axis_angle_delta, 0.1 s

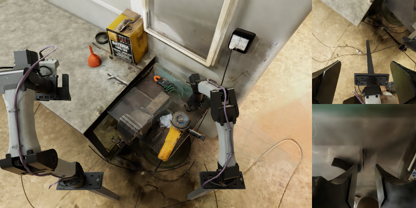R 441 -260 36, 15 -14 -98, -63 -77 2, 31. L 275 382 412, 48 1 -88, 1 -100 -1, 87. Camera -148 -18 1065, 51 -1 -86, 0 -100 0

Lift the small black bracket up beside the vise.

right position: 0.1 0.3 -1.7; rotation: 0.30 -0.95 0.05 1.0; gripper: 2.9
